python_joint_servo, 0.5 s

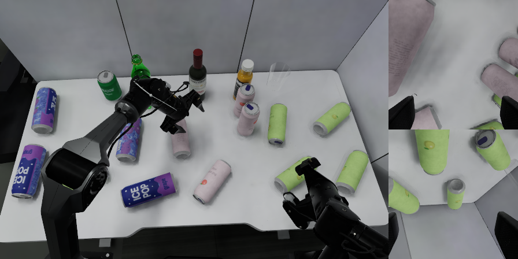R joints 48 48 -29 -46 67 -58, 198 -303 201, 62 -29 -73, 73 56 40, 88. L joints -28 119 -99 -25 55 -53, 409 15 147, 12 -47 -88, 57 -69 45, 79. Camera -3 11 870, 46 -1 -89, -2 -100 0
right.servo_j([0.843, 0.842, -0.500, -0.803, 1.169, -1.017])
right.gripper.move(0.088)
left.servo_j([-0.484, 2.075, -1.729, -0.442, 0.968, -0.921])
left.gripper.move(0.079)

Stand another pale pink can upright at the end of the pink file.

left.servo_j([-0.450, 2.186, -1.840, -0.288, 1.131, -0.620])
left.gripper.move(0.080)
